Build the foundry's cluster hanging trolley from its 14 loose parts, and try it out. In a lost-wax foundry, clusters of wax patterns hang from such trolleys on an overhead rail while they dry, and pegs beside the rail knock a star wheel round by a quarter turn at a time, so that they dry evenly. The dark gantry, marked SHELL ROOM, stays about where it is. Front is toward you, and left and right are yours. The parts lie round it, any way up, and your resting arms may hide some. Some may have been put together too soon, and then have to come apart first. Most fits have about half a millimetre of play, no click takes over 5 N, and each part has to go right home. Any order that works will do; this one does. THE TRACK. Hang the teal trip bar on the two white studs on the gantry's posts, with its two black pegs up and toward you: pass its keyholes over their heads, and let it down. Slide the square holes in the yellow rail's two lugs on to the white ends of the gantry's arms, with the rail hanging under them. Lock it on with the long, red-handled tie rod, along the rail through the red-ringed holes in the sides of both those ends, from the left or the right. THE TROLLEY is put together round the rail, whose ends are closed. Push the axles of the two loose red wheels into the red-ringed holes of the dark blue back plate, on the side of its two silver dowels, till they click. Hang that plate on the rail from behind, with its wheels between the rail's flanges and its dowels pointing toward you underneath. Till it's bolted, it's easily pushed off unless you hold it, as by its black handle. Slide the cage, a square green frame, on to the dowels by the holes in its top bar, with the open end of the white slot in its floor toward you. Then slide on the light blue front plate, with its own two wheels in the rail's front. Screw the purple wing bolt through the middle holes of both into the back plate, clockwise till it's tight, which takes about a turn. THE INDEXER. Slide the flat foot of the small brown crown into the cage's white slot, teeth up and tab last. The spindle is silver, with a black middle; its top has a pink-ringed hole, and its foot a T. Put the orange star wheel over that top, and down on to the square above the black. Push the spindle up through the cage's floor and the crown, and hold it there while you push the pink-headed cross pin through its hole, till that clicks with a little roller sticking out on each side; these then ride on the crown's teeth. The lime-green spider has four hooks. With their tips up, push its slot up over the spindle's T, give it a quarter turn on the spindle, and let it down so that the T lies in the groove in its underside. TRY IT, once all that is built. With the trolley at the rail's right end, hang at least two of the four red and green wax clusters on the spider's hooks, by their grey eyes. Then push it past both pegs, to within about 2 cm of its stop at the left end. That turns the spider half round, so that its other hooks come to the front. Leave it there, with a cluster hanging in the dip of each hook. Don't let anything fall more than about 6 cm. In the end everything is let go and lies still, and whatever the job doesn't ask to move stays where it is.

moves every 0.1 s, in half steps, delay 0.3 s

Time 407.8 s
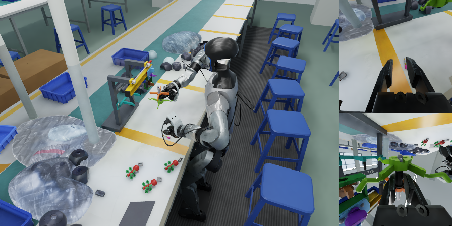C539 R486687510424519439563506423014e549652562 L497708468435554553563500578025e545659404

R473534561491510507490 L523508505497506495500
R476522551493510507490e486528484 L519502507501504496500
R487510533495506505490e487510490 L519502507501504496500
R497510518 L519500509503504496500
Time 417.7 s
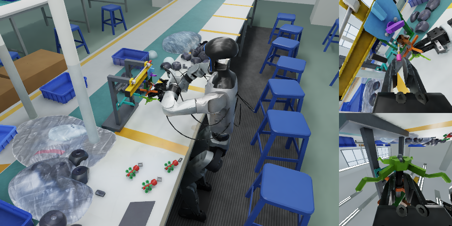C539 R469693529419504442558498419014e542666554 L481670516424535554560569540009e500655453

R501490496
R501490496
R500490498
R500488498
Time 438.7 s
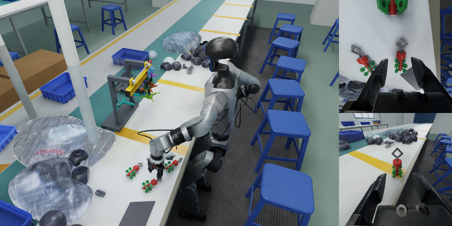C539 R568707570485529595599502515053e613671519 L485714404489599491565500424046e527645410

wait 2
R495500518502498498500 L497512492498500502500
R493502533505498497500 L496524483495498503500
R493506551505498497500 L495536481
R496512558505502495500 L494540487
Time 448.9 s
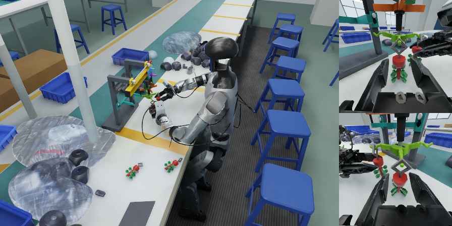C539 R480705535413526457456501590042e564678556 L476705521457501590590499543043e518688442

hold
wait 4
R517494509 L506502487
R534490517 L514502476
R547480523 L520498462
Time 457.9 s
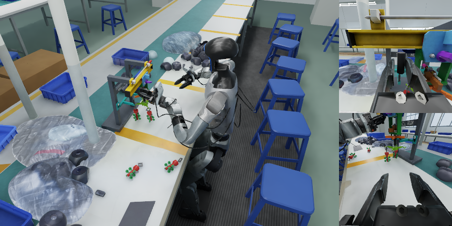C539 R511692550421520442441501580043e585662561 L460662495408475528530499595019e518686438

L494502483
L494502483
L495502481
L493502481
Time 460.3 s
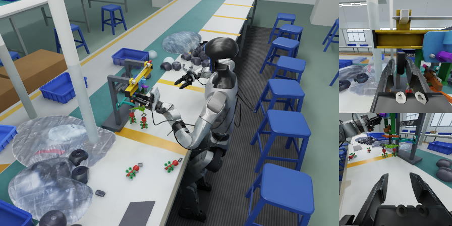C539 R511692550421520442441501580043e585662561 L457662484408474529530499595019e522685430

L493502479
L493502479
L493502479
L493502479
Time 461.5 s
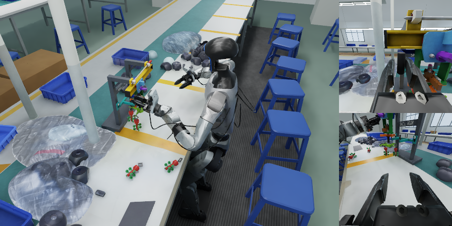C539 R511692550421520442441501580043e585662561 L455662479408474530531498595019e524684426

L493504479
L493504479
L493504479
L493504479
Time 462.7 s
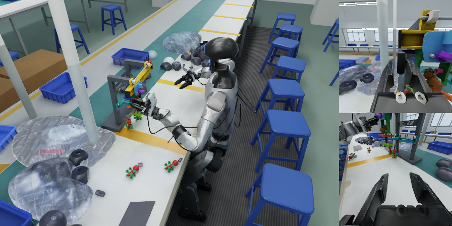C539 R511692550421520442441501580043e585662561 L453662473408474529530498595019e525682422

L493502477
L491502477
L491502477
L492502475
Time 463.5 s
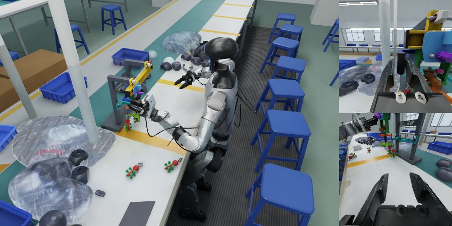C539 R511692550421520442441501580043e585662561 L452662469408474530531498595019e526681421

L492502475
L492502475
L493502479e508504499
L496502485e506506501
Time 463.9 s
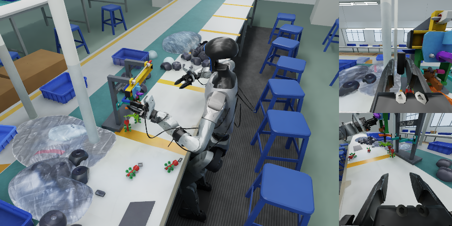C539 R511692550421520442441501580043e585662561 L451662468408474530531498595019e527681420

L496502487
L497502490
L499502492
L499502492
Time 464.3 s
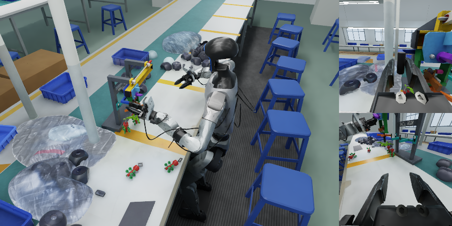C539 R511692550421520442441501580043e585662561 L451662466408475528530496595019e528681420

L499502494
hold
hold
hold
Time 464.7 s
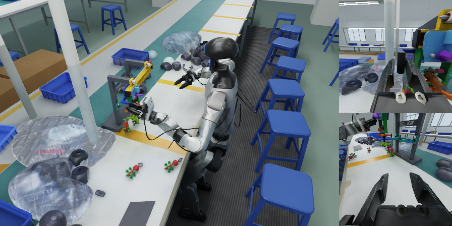C539 R511692550421520442441501580043e585662561 L451662465407475528530498596019e528681420

hold
hold
hold
hold
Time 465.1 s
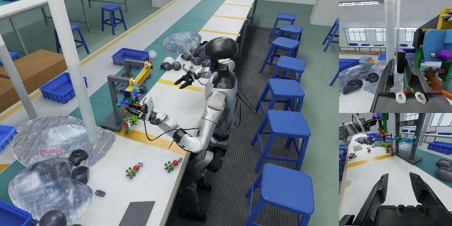C539 R511692550421520442441501580043e585662561 L450663465407475528529498596019e528681419

hold
hold
hold
hold
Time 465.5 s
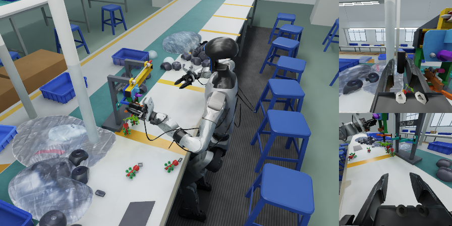C539 R511692550421520442441501580043e585662561 L450663465407475528529498596019e528681419

hold
hold
L500500500500500500514
L500500500500500500514
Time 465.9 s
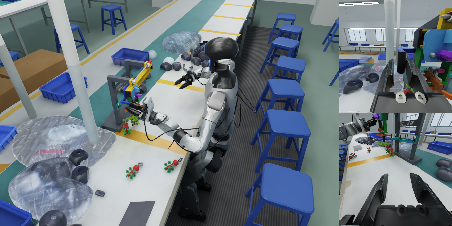C539 R511692550421520442441501580043e585662561 L450663465407475528529498596019e528681419

L500498500500500500508
L500498500
hold
hold
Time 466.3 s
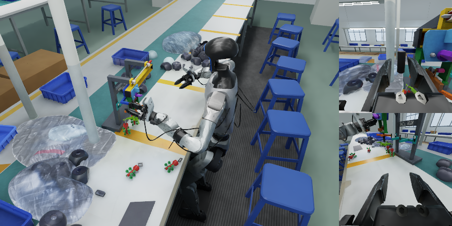C539 R511692550421520442441501580043e585662561 L450663465407475528529498596032e528681419

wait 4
L517504496
L536510491
L555512486
L563506483
L566510477482512501515
L567516473464526499515
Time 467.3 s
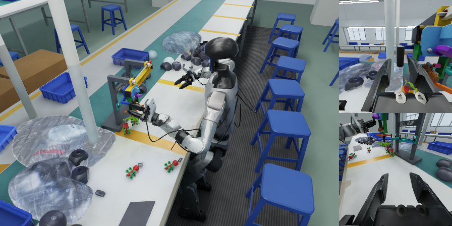C539 R511692550421520442441501580043e585662561 L454665464407477528529498596032e532680417

L558520474450538497509
L550518477449540493500
L542514474446540494500
L540516471444540494500e531422482
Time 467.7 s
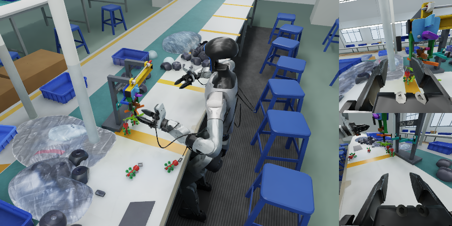C539 R511692550421520442441501580043e585662561 L467671459411488543541517590046e542670408

L537512467444540496500e531446492
L535514465442540496500
L538522463438542495500
L538526463436542493500
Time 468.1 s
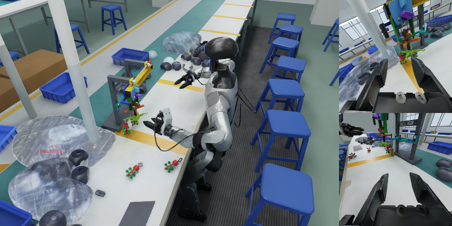C539 R511692550421520442441501580043e585662561 L475677455423510563562537569046e548656403

L538530459436540493500
L539532457435538491500
L539536455435538491500
L541536453435538491500
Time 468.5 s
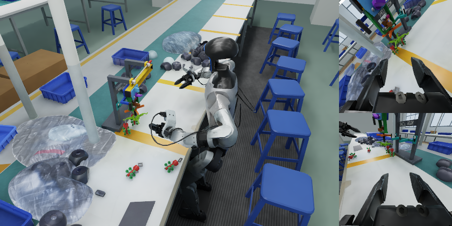C539 R511692550421520442441500580043e585662561 L483682450443539573578552533046e551649403

L541540451435538491500
L541540451435536491500
L543552454435538489500
L543564452435538489500
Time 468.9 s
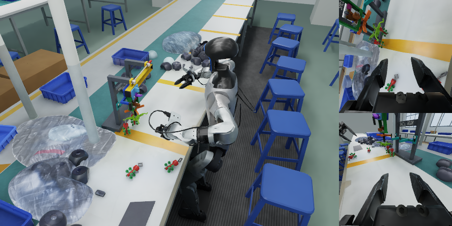C539 R511692550421520442441500580043e585662561 L493689444467572562585551486046e551645403

L545572452435538489500
L546574450435538489500
L545572452439534487500
L543570452441530487500
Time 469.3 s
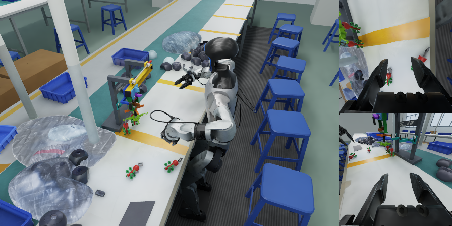C539 R511692550421520442441500580043e585662561 L499697438482590539580537452046e548643403

L534554460455520489500
L527542468465514493500
L518524474480504495500
L513514482490500497500
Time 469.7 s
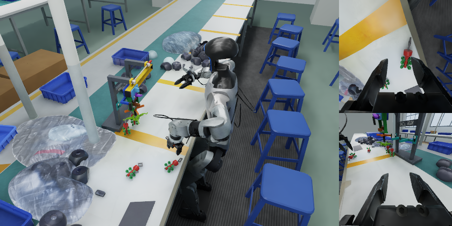C539 R511692550421520442441500580043e585662561 L507709432494600506565508424046e543641405

L508508485496496497500
L508508487497494495500
L508508487497494495500
L508506487499494496500
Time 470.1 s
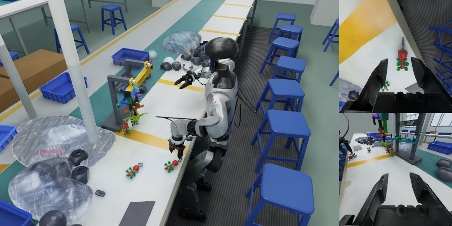C539 R511692550421520442441500580043e585662561 L508711430494600499561503421046e541641405

L505504491
L505502493
L505502497
hold
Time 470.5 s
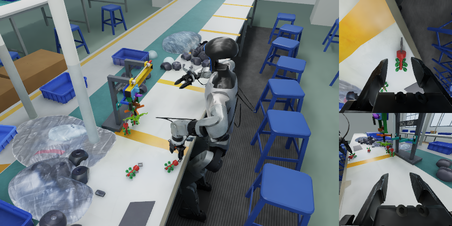C539 R511692550421520442441500580043e585662561 L508712429495600498562501422046e541641405

hold
hold
hold
L497516495498498502500
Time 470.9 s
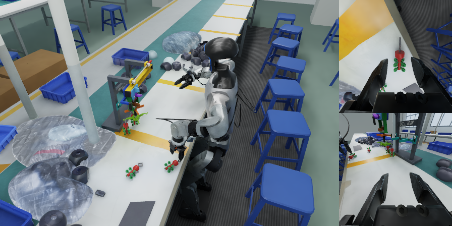C539 R511692550421520442441500580043e585662561 L509712429496600498563501422046e541641405

L494530489
L492544487
L492550489498496502500
L495544493
L497534493
L497518493
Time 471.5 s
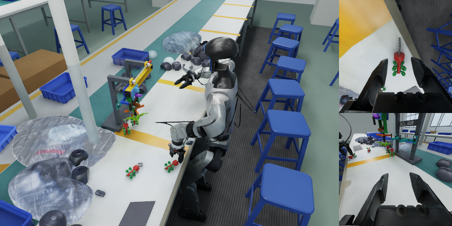C539 R511692550421520442441500580043e585662561 L508719428496600497564500423046e537641407

L499508496
L498502498500500502460
L498500500500500502460
L500500500500500502467
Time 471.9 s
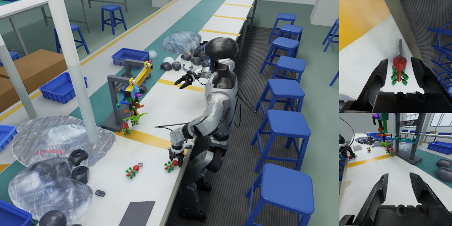C539 R511692550421520442441500580043e585662561 L508723427496600496564500423046e533641408

L498500498500500502476
L500500500500500500476
L500500500500500500476
hold
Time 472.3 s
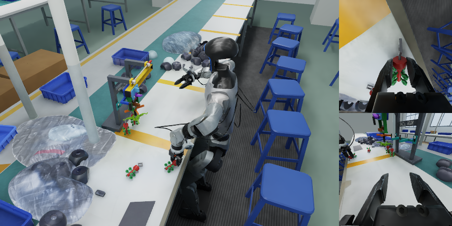C539 R511692550421520442441500580043e585662561 L508723427495600496564500424026e533641408

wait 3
L500480502
L499458504502498500490
L496446526521486507490
L495448550539474512490
L494458568555462514490
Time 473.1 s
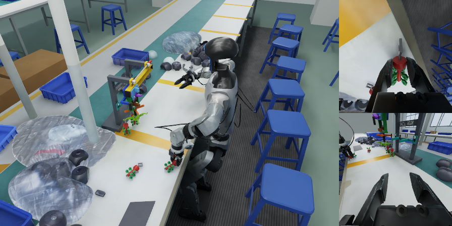C539 R511692550421520442441500580043e585662561 L508721426495600496566500425026e535641407

L491464577561456515490
L489468579564454517490
L491470577564452515490
L489472589567454510490
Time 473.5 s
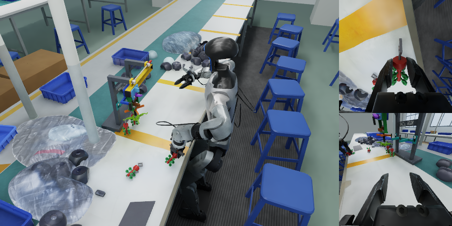C539 R511692550421520442441500580043e585662561 L507714433487598516577520439026e545642404

L485472601570458504490
L481474615575462497490
L483476619576466491490
L483480621577468487490
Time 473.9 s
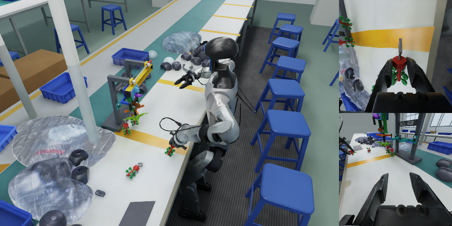C539 R511692550421520442441500580043e585662561 L503708450466580549586548481026e549645403

L485482615577466485490
L484500597574464474490
L489520593576466466490
L468518592568482474490
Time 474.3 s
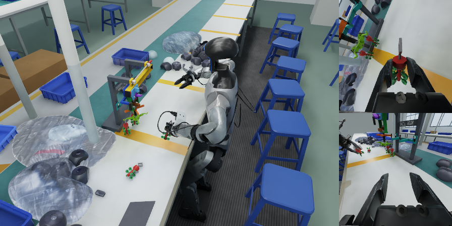C539 R511692550421520442441500580043e585662561 L497700470457553573585552512026e541651405

L450516584568484477490
L430510567561486483490
L420506549555486486490
L427504516532492490490
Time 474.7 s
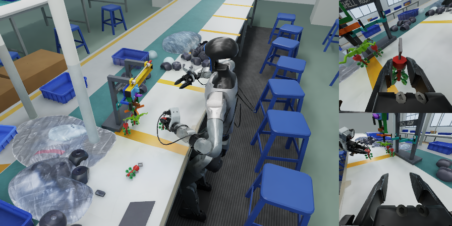C539 R511692550421520442441500580043e585662561 L488700490445518581583519552026e540679414

L441502491515498496490
L466494483
L481484491506500503490
L494480499506500503490
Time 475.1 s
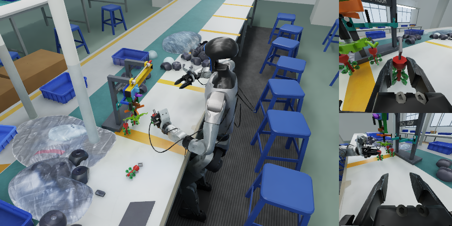C539 R511692550421520442441500580043e585662561 L477703496441505581581501559026e537690425

L494480499505500505490
L496480501505500505490
L496480501505500505490
L498484502
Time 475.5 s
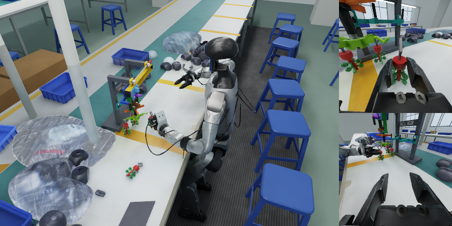C539 R511692550421520442441500580043e585662561 L474704494441506580580500559026e536690425

L498488502
L500492502
hold
hold
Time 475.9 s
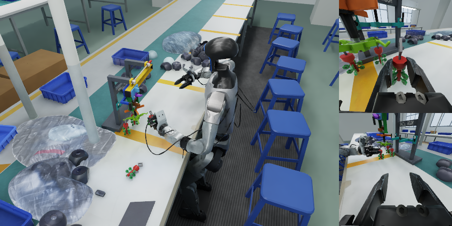C539 R511692550421520442441500580043e585662561 L474702494441503580580500560026e535690425

hold
hold
L494496497502500500490
L489492492504500501490
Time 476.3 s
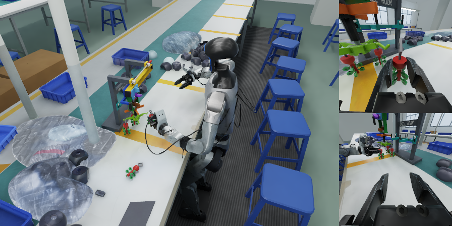C539 R511692550421520442441500580043e585662561 L474701494441502580581500559026e535690425

L483494491
L481498489
L481504491
L481506491
L483508491
L485510492
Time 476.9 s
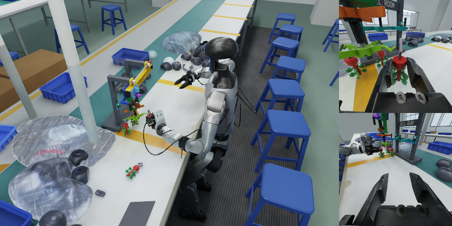C539 R511692550421520442441500580043e585662561 L472700493441501581581500559026e534690426

L489510494
L489510494
L493506495
L496502497
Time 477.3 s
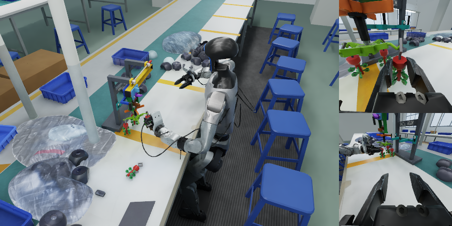C539 R511692550421520442441500580043e585662561 L469702492441501581581500559026e533690427

hold
hold
L498502498
L498506498
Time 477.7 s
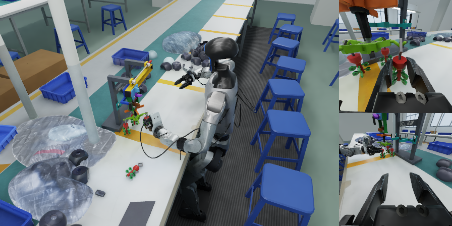C539 R511692550421520442441500580043e585662561 L468703491441501581581499559026e533690428

L498508498
L498508500
L498506500500498502519
L500504500500498502519
L500502500498500502517
hold
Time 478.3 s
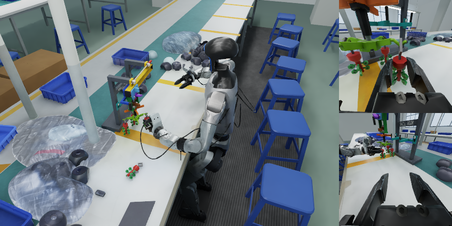C539 R511692550421520442441500580043e585662561 L468703491440501580580499560026e533691428

L502504500
hold
hold
hold
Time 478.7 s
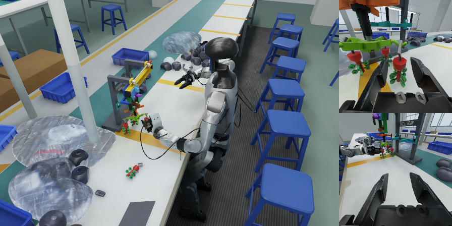C539 R511692550421520442441500580043e585662561 L468703491440500580580499560044e533691428

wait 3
L510500485
L522500471
L534496460
L539488457
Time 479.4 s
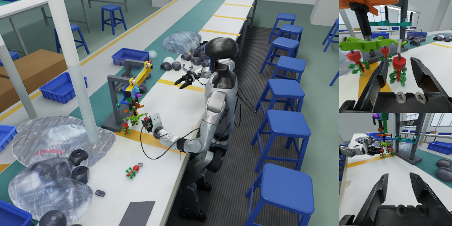C539 R511692550421520442441500580043e585662561 L468704491441501580580500559044e534690427

L536486447483508504500
L530486436465518503500
L516488430445526502500
L510492433439528499500
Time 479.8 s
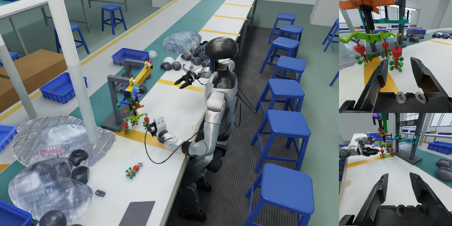C539 R511692550421520442441500580043e585662561 L475705484441504581581502559044e538687421

L504494430433528500500
L504496428433528500500
L498498429434528498500
L492502430432526498500
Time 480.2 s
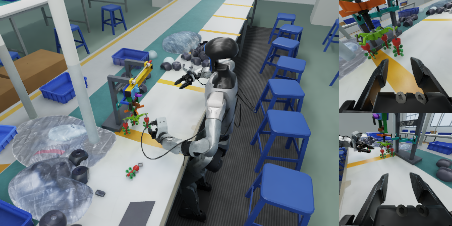C539 R511692550421520442441500580043e585662561 L479704470458537583590523536044e536671410

L483506433429526500500
L481512433425524499500
L482518431424524497500
L483522423422522497500
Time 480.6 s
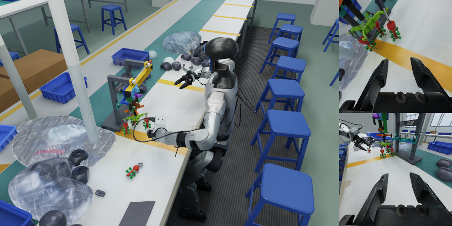C539 R511692550421520442441500580043e585662561 L479704460472568568594533506044e531658408

L480524416421520499500
L474526411419520500500
L463528404419518502500
L454530396419518504500
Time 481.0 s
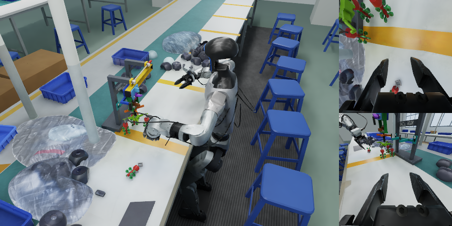C539 R511692550421520442441500580043e585662561 L476706450481591537592529475044e525656410

L455528394422516505500
L456524399426516506500
L465516420443512504500
L473512435455508504500
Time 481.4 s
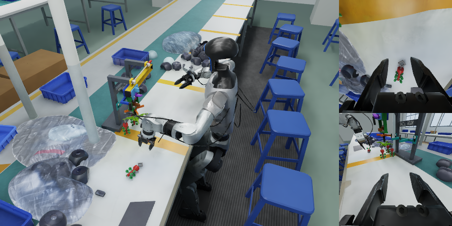C539 R511692550421520442441500580043e585662561 L470710438481598501587517454044e520658414

L484504459475502503500
L489498476488498502500
L494496489
L495494493
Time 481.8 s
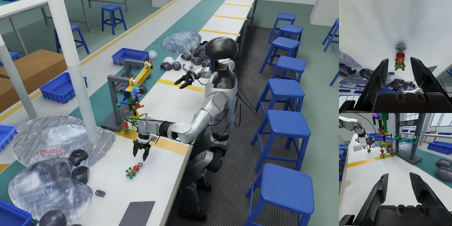C539 R511692550421520442441500580043e585662561 L465713426478593472582503443044e516660417

L495494493
L495494493
L495494495
L494496497
